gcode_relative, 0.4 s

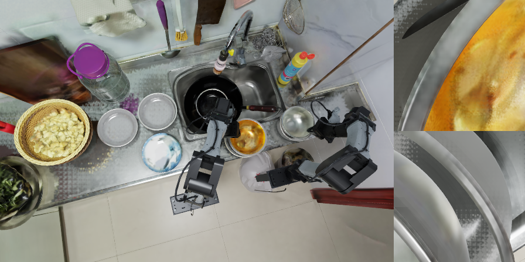R 166 -350 89, 30 28 -91, -70 -58 -41, 3. L 239 -16 70, -16 -50 -85, -30 -80 52, 46. Camera 56 207 1085, 23 -6 -97, -25 -97 0

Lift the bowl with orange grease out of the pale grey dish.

T1 G91 G1 X0.2 Y-0.4 Z3.9 A-0.1 B-0.1 C0.1 S14.7
T2 G91 G1 X-2.4 Y9.0 Z-8.9 A-0.2 B0.3 C0.0 S0.0
